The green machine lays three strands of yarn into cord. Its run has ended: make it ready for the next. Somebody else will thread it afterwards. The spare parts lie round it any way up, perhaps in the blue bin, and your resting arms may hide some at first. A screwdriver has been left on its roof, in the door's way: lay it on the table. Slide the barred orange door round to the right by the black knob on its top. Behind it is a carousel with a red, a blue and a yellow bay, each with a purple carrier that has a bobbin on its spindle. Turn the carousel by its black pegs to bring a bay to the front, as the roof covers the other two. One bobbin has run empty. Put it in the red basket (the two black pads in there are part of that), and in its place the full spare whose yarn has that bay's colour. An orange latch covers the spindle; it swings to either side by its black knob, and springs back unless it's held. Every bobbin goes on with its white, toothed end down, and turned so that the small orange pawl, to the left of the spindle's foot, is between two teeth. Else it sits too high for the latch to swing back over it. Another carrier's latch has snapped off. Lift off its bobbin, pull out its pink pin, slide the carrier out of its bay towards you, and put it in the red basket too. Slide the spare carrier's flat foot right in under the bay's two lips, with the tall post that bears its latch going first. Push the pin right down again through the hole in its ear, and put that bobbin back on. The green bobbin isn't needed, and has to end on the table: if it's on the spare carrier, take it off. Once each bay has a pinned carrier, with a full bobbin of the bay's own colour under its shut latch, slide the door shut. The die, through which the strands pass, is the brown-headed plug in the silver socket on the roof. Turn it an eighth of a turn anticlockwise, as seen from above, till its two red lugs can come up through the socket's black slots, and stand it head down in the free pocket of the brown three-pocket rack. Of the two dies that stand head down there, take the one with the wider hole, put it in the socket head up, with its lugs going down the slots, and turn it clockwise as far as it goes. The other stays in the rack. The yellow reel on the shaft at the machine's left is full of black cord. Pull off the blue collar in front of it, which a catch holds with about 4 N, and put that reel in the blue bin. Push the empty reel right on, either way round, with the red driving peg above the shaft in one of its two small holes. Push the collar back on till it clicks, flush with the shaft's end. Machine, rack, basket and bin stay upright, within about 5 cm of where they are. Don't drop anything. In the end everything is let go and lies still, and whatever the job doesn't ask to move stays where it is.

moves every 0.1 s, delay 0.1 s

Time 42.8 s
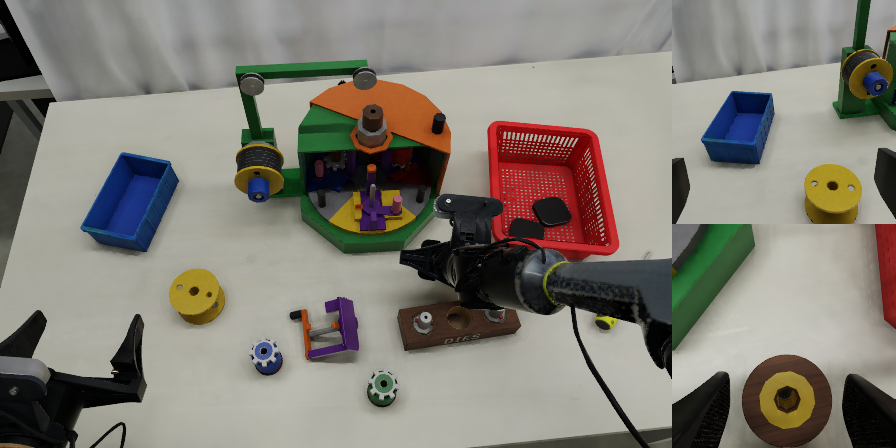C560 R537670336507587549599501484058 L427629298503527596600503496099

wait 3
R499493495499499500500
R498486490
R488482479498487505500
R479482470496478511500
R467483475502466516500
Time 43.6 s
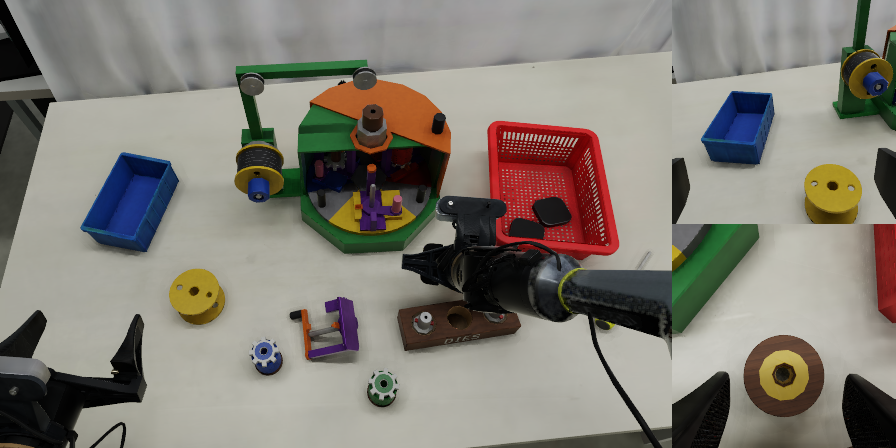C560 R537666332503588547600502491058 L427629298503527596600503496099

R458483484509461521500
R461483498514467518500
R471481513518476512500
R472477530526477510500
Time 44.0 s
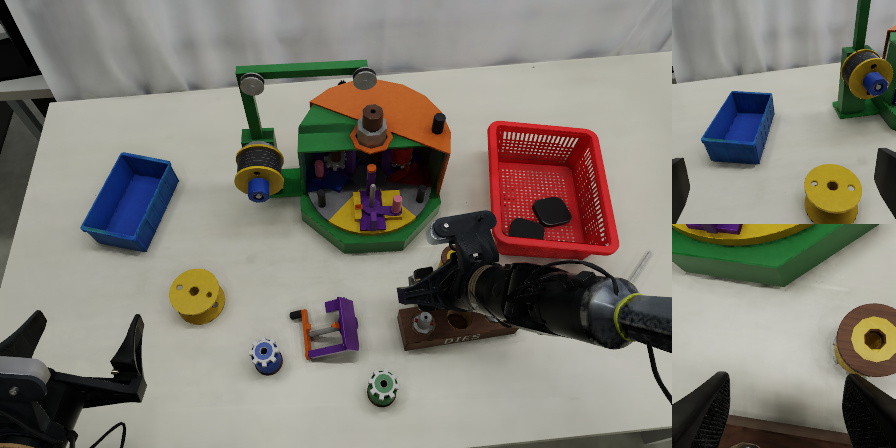C560 R526663326469583546594519528058 L427629298503527596600503496099

R480476552535482506500
R486477568542485502500
R496480559537491498500
R501480548529497498500
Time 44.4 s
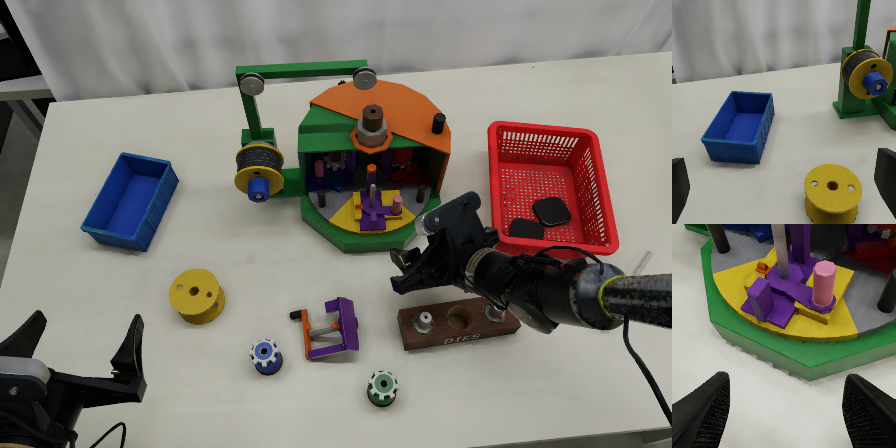C560 R520659339453563561584511553058 L427629298503527596600503496099

R502484529518499499500
R501488517510501500500
R500491510505501501500
R499492508503501502500
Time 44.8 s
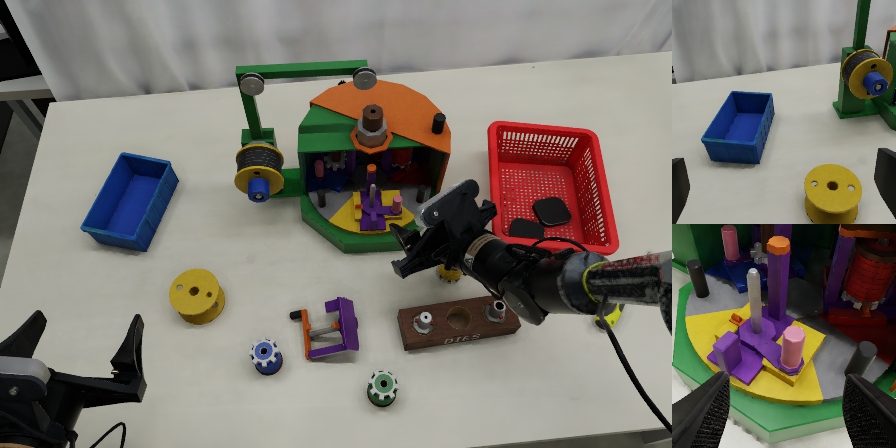C560 R521657347451553570582500557058 L427629298503527596600503496099

R499493507503501502500
R498493507503501502500
R498494506
R499496504
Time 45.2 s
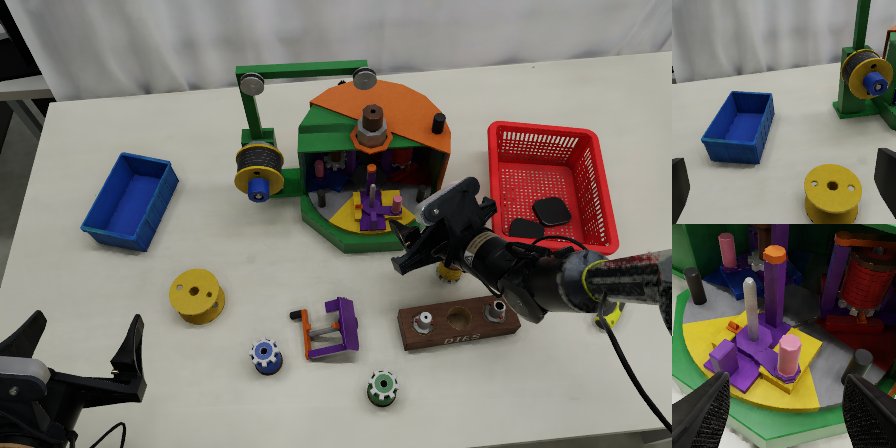C560 R520656348451551571582500557058 L427629298503527596600503496099

R500498502
hold
hold
hold
R500500500500500500469
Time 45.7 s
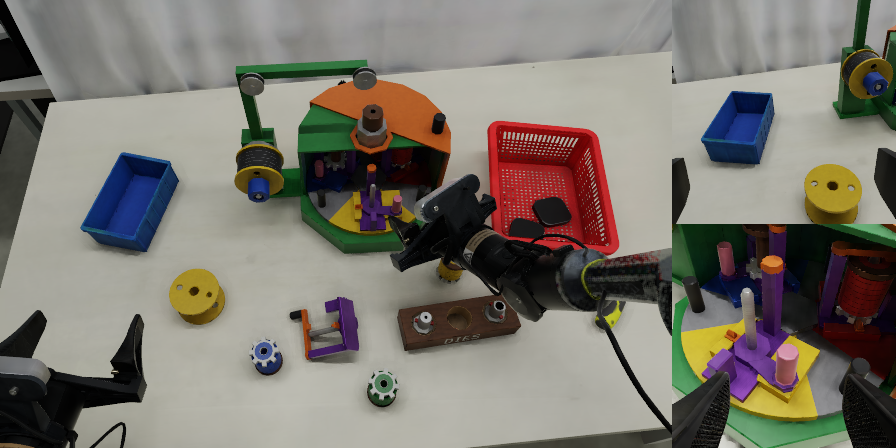C560 R520655349451550572583500556058 L427629298503527596600503496099

R500500500500500500469
R500500500500500500483
hold
hold
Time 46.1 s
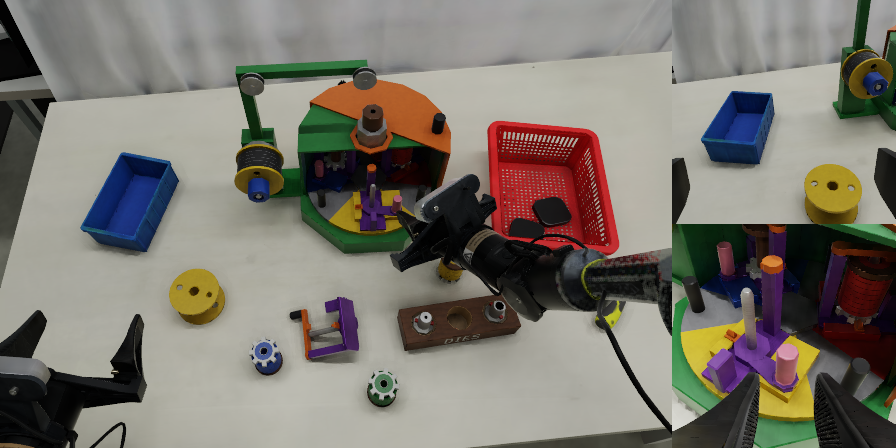C560 R520655349451550572583500556028 L427629298503527596600503496099

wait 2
R497503504
R495505509
R491508514
R488510517
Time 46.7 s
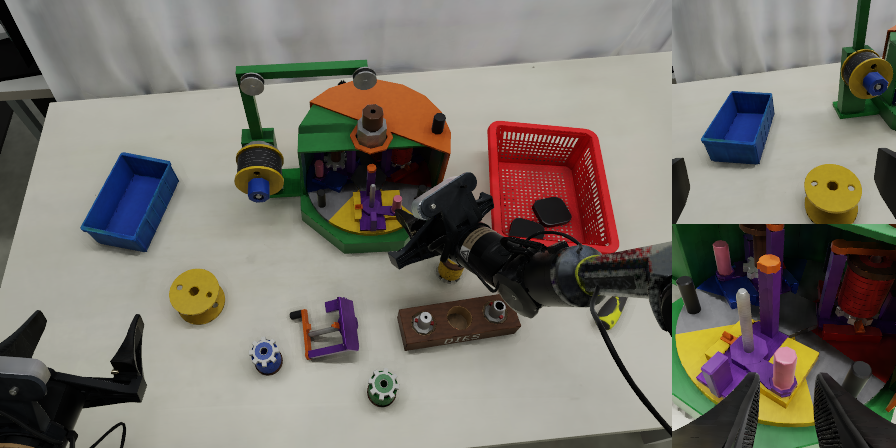C560 R519656351451550572583500556028 L427629298503527596600503496099

R488509515
R490508512
R493505506
R495503501
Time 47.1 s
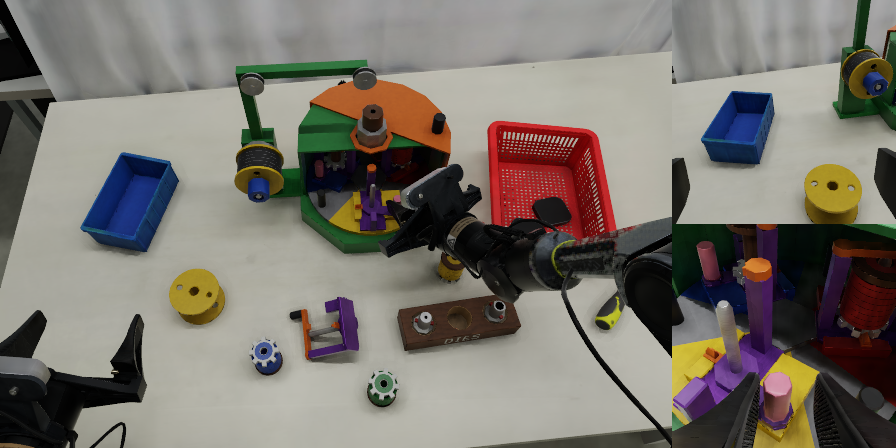C560 R517659356452550572583500556028 L427629298503527596600503496099

R497501499
R497500499
R497500499
R497500498
R498500498
